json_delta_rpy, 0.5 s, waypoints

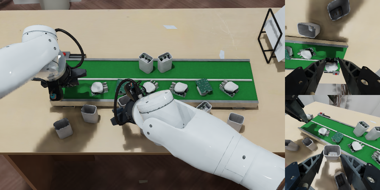R 512 78 82, 59 35 -73, 51 -86 0, 42. L 571 262 94, 34 5 -94, -12 99 0, 34. Camera 3 -3 869, 57 4 -82, 4 -100 -2

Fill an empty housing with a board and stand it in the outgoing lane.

{"right": {"position": {"x": 0.1, "y": -2.0, "z": 2.0}, "rotation": {"roll": 0.0, "pitch": 0.0, "yaw": 1.6}, "grip": 0.00}, "left": {"position": {"x": 2.2, "y": -5.9, "z": 6.0}, "rotation": {"roll": -2.5, "pitch": 1.8, "yaw": 2.6}, "grip": 0.00}}
